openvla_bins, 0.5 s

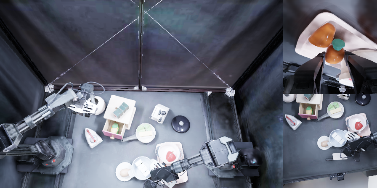R 151 416 1148, 39 24 89, -66 -61 45, 32. L -284 105 1083, 2 42 91, -96 -24 13, 28. Camera 1242, 2 -45 -89

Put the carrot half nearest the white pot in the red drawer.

102 91 87 134 100 112 0 128 128 128 128 128 128 105
